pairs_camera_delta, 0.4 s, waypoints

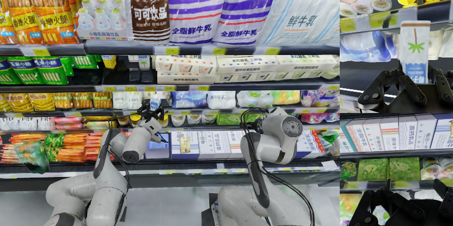R 414 64 975, 2 5 100, -100 -3 3, 87. L -76 -46 1012, 23 -65 72, -97 -24 9, 49. Camera 1462, 2 -52 -85

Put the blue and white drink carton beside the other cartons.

L: position x=-20 y=+38 z=-47 rotation rx=+0.6 ry=+0.3 rz=-2.6 grip=-40
